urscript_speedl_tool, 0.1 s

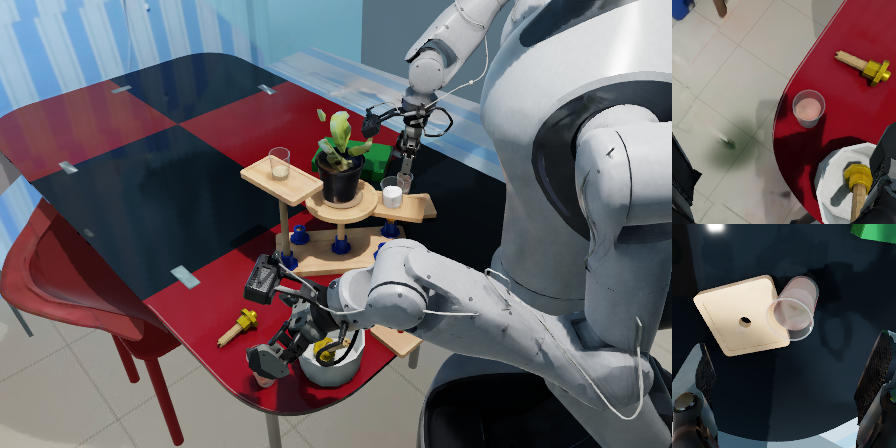R 173 748 1162, -12 99 0, 12 2 99, 99. L -106 660 546, -77 61 17, 21 -2 98, 121. Camera 851, 0 63 78, 100 0 0

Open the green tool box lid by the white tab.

speedl(in_tool([0.114, 0.104, 0.003, 0.03, 1.22, 0.18]), a=5) # right
rq_move(128) # right
speedl(in_tool([0.000, 0.000, 0.000, 0.00, 0.00, 0.00]), a=5) # left
rq_move(0) # left
